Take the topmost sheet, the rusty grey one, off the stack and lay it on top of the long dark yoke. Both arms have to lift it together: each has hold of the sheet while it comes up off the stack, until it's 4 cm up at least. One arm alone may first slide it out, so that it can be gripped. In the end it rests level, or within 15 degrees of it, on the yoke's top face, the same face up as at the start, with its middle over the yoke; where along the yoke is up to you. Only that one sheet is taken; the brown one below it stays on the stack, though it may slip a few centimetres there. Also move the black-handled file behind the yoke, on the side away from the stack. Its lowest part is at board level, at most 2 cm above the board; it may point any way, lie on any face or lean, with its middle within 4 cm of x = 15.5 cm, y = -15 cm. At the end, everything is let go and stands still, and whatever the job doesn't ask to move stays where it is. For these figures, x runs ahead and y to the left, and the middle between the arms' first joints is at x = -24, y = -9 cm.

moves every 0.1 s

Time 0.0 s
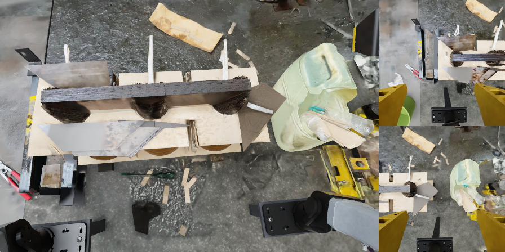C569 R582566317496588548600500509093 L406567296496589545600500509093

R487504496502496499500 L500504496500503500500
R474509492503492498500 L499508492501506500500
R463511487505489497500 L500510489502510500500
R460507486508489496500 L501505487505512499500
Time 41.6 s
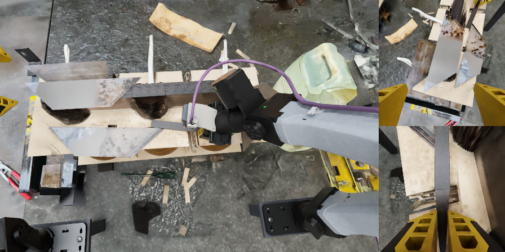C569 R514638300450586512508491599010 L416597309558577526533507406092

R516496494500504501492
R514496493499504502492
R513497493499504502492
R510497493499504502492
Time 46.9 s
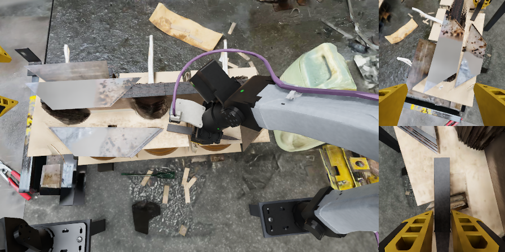C569 R510635297464593500517507598021 L416597309558577526533507406092

R489411516506494506490
R487428517507495508490
R489432518505494507490
R491449521503493505490
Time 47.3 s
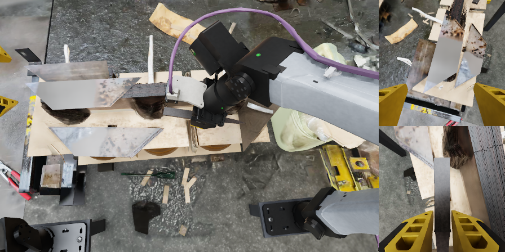C569 R508619302463593502514504599021 L416597309558577526533507406092

R487453533503492506490
R484464541503492507490
R485477540502492506490
R484481540502491506490
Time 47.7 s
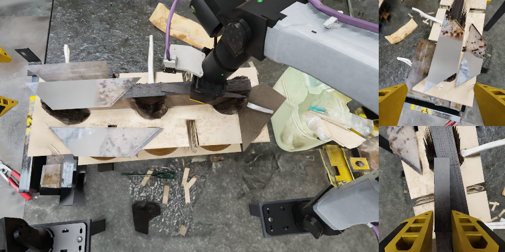C569 R507611316464593500511504599021 L416597309558577526533507406092

R482481542503491507490
R481482545504491508490
R482484545504491508490
R483485544504491508490
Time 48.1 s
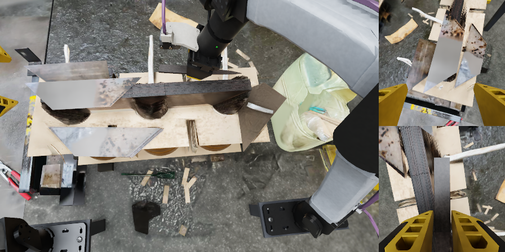C569 R504611330464593498506505600021 L416597309558577526533507406092

R484498536504491508490
R485510527503492508490
R485517519503492507490
R483521516504494508490
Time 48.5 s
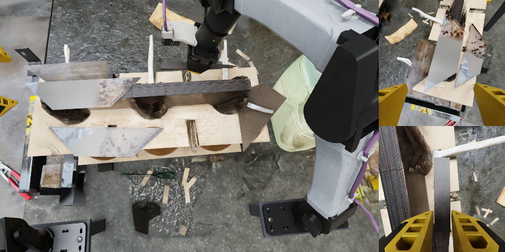C569 R505620337465594492501509600021 L416597309558577526533507406092

R482522515507495509490
R482521514508496510490
R483515513507497510490
R482512514508498510490
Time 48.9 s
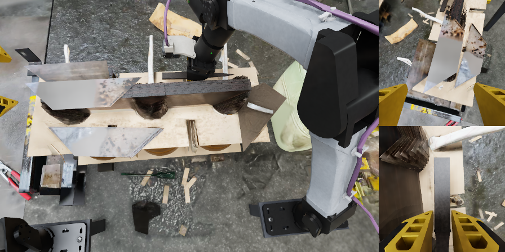C569 R505630336466593491499509600021 L416597309558577526533507406092

R482508515508498510490
R483507514507498509490
R482504514507498509490
R483500513506498509490
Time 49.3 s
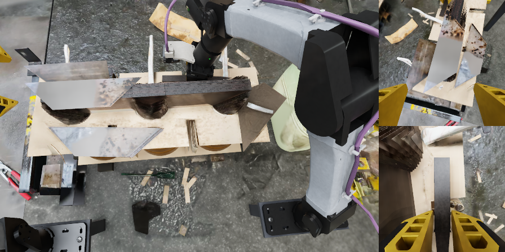C569 R504636337465593492499508600021 L416597309558577526533507406092

R484499511506498509490
R484499510506498509490
R485500509506498508490
R485498509505498508490
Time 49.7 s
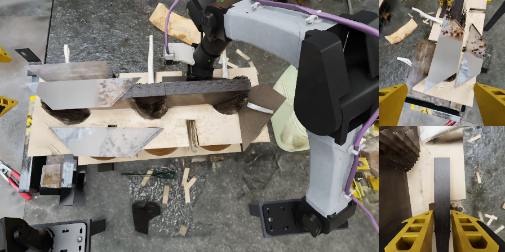C569 R504637337464593493499507600021 L416597309558577526533507406092

R485501509505498508490
R485504508505498508490
R485504509505498508490
R485503509505498507490
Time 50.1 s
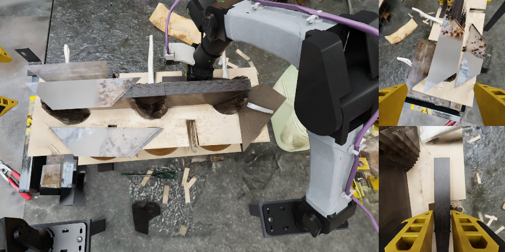C569 R504637337463593493498507600021 L416597309558577526533507406092

R485503508505498507490
R485503508505498507490
R485503508505498507490
R485503508505498507490
R485503508505498507490
R485503508505498507490
R491499505503499505521
R497494502502499503521
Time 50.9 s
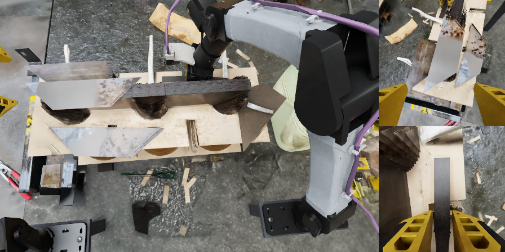C569 R504638337463593493498507600031 L416597309558577526533507406092

R495484505502499503517
R491472509503499503500
R489454511503499503500
R489440513504499504500
